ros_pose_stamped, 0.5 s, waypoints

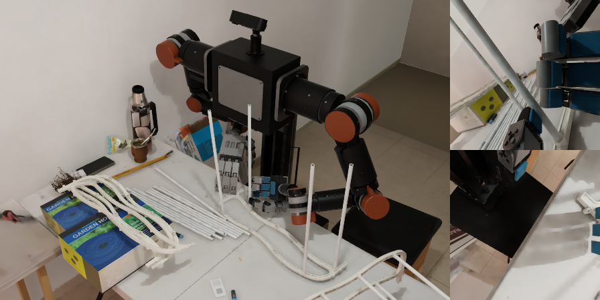R 42 -25 41, -23 -8 -97, -97 8 22, 142, tips -102 -34 149, -166 -203 125, -134 -219 125, -105 -236 124. L 189 139 76, 73 -68 7, -67 -73 -9, 0, tips -98 74 130, -84 90 117, -48 87 88, -24 101 77. Camera 1417 1106 1380, -62 -55 -56, -67 75 0
right_pose: {position: {x: 0.0424, y: -0.0250, z: 0.0413}, orientation: {x: 0.677, y: -0.726, z: -0.050, w: 0.111}}
right_gripper: {position: 0.1419}
right_thumb: {thumb_x: -0.1019, thumb_y: -0.0341, thumb_z: 0.1493}
right_index: {index_x: -0.1662, index_y: -0.2034, index_z: 0.1247}
right_middle: {middle_x: -0.1345, middle_y: -0.2186, middle_z: 0.1251}
right_ring: {ring_x: -0.1046, ring_y: -0.2357, ring_z: 0.1235}
left_pose: {position: {x: 0.1885, y: 0.1391, z: 0.0760}, orientation: {x: 0.621, y: -0.278, z: 0.693, w: 0.236}}
left_gripper: {position: 0.0000}
left_thumb: {thumb_x: -0.0983, thumb_y: 0.0738, thumb_z: 0.1300}
left_index: {index_x: -0.0836, index_y: 0.0901, index_z: 0.1171}
left_middle: {middle_x: -0.0481, middle_y: 0.0868, middle_z: 0.0884}
left_ring: {ring_x: -0.0236, ring_y: 0.1014, ring_z: 0.0775}

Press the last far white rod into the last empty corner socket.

right_pose: {position: {x: 0.0426, y: -0.0251, z: 0.0415}, orientation: {x: 0.677, y: -0.726, z: -0.050, w: 0.110}}
right_gripper: {position: 0.1418}
right_thumb: {thumb_x: -0.1018, thumb_y: -0.0345, thumb_z: 0.1492}
right_index: {index_x: -0.1658, index_y: -0.2030, index_z: 0.1251}
right_middle: {middle_x: -0.1348, middle_y: -0.2191, middle_z: 0.1247}
right_ring: {ring_x: -0.1047, ring_y: -0.2359, ring_z: 0.1234}
left_pose: {position: {x: 0.1878, y: 0.1399, z: 0.0746}, orientation: {x: 0.619, y: -0.280, z: 0.694, w: 0.237}}
left_thumb: {thumb_x: -0.0984, thumb_y: 0.0739, thumb_z: 0.1298}
left_index: {index_x: -0.0833, index_y: 0.0896, index_z: 0.1165}
left_middle: {middle_x: -0.0482, middle_y: 0.0869, middle_z: 0.0885}
left_ring: {ring_x: -0.0237, ring_y: 0.1016, ring_z: 0.0779}
